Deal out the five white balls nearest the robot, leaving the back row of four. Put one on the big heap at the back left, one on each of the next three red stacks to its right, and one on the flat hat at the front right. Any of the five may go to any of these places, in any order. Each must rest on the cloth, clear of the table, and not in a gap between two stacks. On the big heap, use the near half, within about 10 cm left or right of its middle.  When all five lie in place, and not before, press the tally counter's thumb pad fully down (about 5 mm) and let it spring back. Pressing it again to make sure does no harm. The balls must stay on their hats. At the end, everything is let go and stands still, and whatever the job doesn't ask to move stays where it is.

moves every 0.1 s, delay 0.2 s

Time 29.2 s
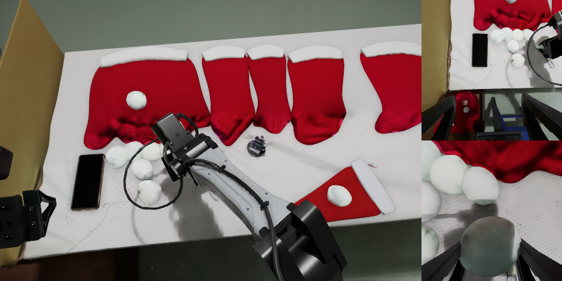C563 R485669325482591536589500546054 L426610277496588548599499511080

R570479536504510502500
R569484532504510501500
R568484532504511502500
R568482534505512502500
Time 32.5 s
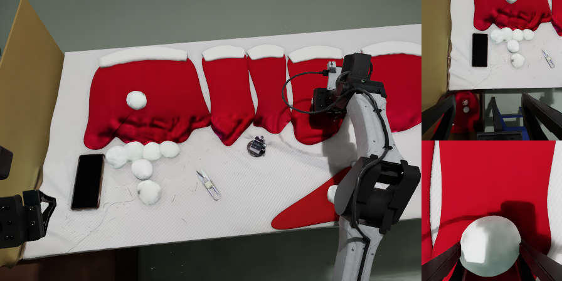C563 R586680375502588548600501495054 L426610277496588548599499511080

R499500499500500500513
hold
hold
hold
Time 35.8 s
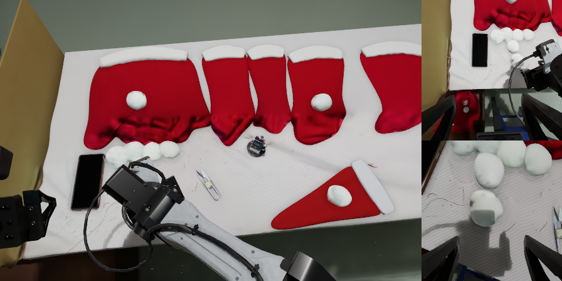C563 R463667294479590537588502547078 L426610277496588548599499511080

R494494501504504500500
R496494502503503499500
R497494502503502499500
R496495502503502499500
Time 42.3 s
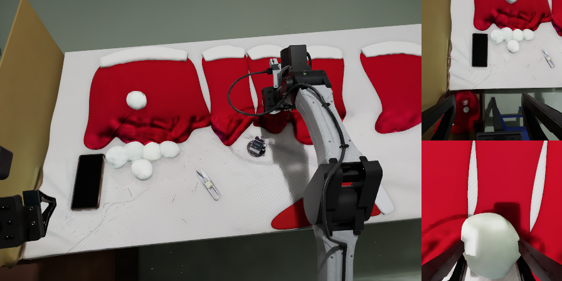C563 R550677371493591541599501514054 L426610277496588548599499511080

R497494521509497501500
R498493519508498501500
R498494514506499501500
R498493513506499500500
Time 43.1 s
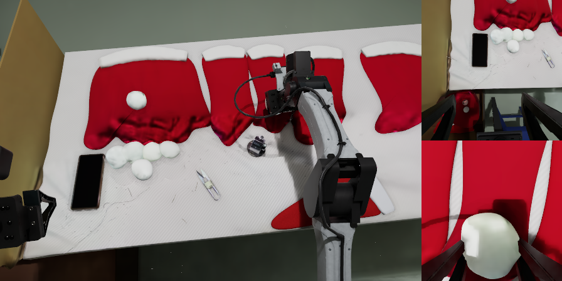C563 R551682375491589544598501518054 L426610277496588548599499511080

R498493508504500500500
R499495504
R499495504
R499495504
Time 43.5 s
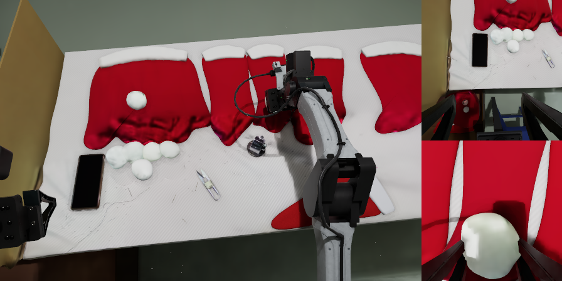C563 R551681376491588546598501518054 L426610277496588548599499511080

R499495503
R499495502
R499496501
R499496501
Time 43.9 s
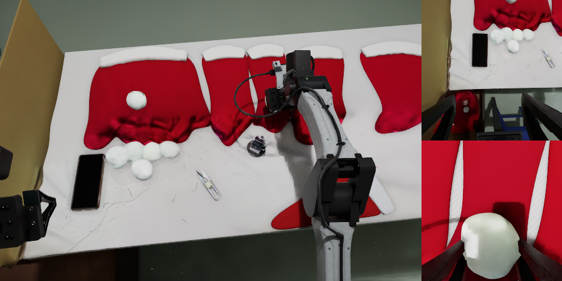C563 R551681377491588547598501518054 L426610277496588548599499511080

R499497501
R499497501
R500498500
R500498500
R500498500
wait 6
R500498500500500500523
R500498500500500500523
R500498500500500500512
hold
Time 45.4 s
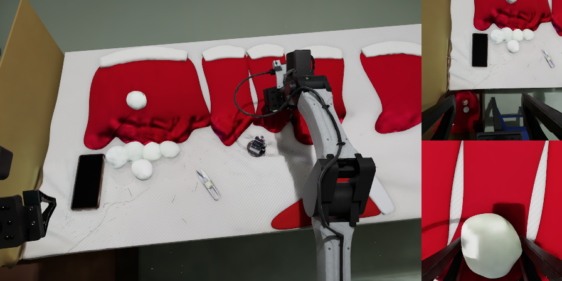C563 R551681377491588547598501518076 L426610277496588548599499511080

hold
hold
R501490495
R502482491
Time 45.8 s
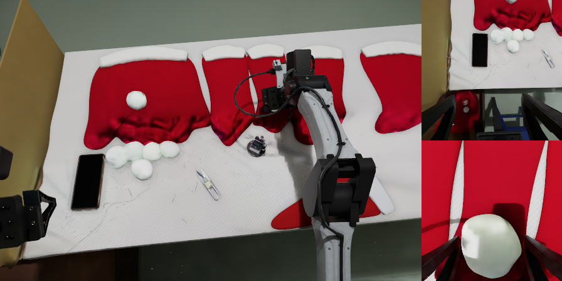C563 R551680378491587548598501518076 L426610277496588548599499511080

R501462482
R500441473
R485435466
R470440462504499500500
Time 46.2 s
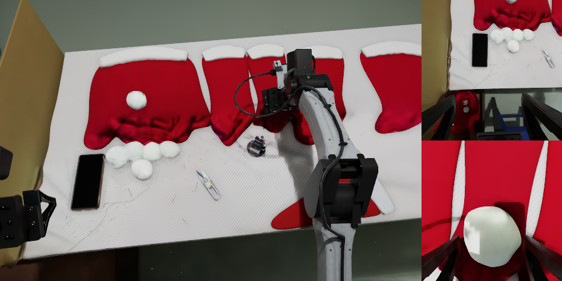C563 R551675373491589544598501518076 L426610277496588548599499511080

R449466457
R432488454500498500500
R427503451497499500500
R430505450497501500500
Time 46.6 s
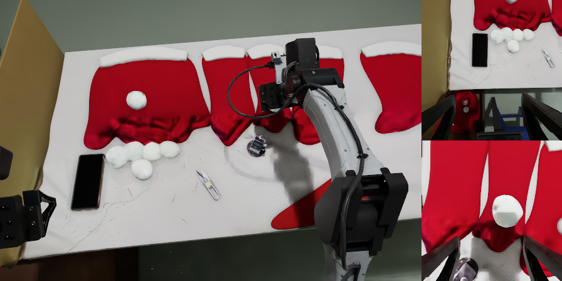C563 R537659362489587548598501521076 L426610277496588548599499511080

R435500453499502499500
R437495454
R437493455501503500500
R438495454501503500500
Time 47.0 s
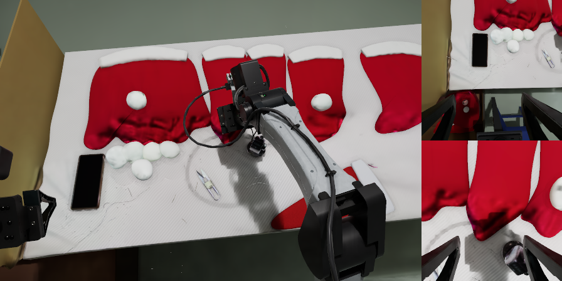C563 R511661346487589544597501526076 L426610277496588548599499511080

R439497454500503499500
R440499453500503499500
R440499454500504499500
R438499458501504500500
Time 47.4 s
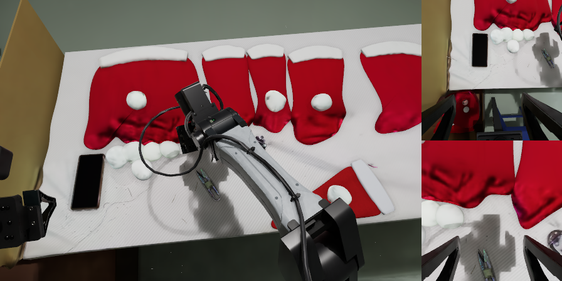C563 R487661331486589543596501529076 L426610277496588548599499511080

R437505463502504500500
R439518464500504499500
R452526469499505497500
R463525476500505497500
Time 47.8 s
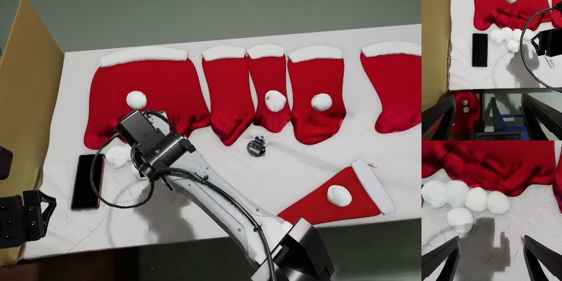C563 R464659317484589543595502531076 L426610277496588548599499511080

R478518486501506498500
R487512493502505499500
R495509498501504498500
R499508500501503498500
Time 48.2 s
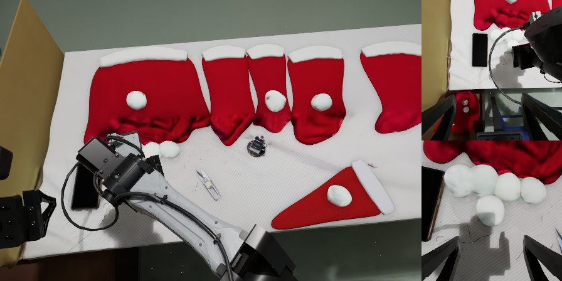C563 R453664310485589543596502529076 L426610277496588548599499511080

R500509500501502497500
R501510499501502497500
R500510499501501497500
R500510498501501497500
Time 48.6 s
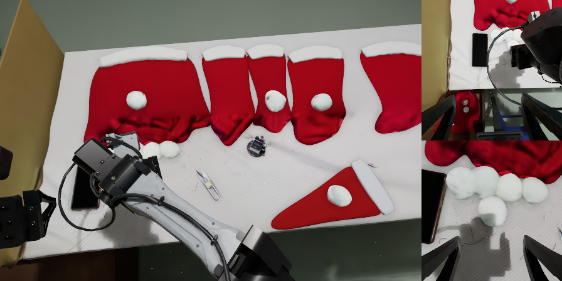C563 R453664310486589543596502528076 L426610277496588548599499511080

R500509498
R500506499
R501503500
R501502500
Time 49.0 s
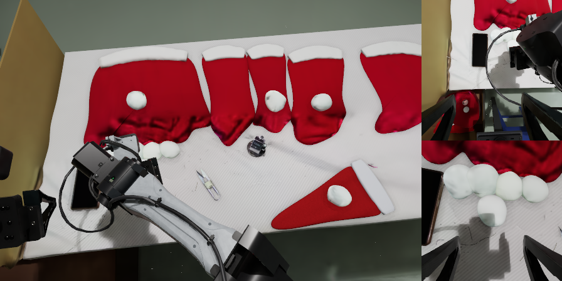C563 R453666310488589544596500527076 L426610277496588548599499511080

R501502500
R501502499
R501502499
R501502499
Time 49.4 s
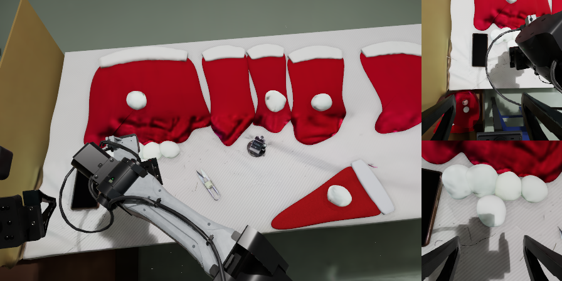C563 R453666310488589545596499527076 L426610277496588548599499511080

R501502499
R501502499
R501502499
hold
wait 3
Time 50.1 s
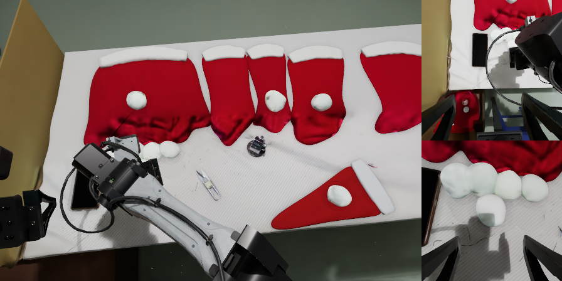C563 R453667310489589544596499527076 L426610277496588548599499511080

hold
R499509505500503500500
R497518511500505500500
R496534519499507500500
R494543527500508500500
R494534527501507502500
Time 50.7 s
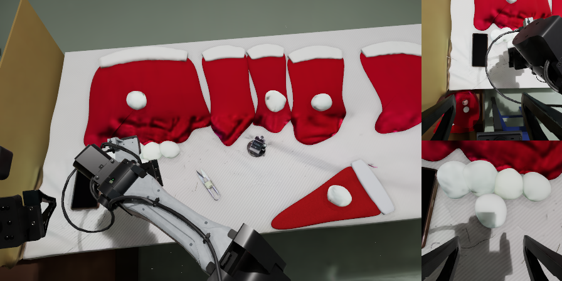C563 R452673310491590543597498524076 L426610277496588548599499511080

R498522528502505502500
R499506525503504503500
R498498522503503504500
R498495517503502503500
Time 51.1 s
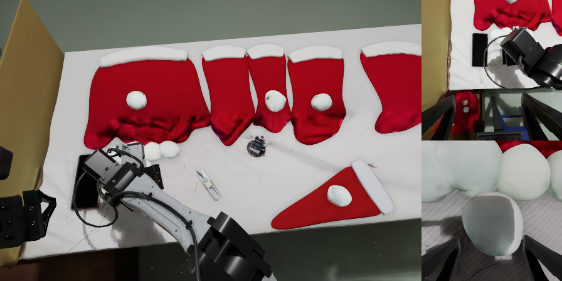C563 R451686315494590542598497521076 L426610277496588548599499511080

R499495514503502502500
R499495513502502502495
R500494513502502502495
R500494513502502502491
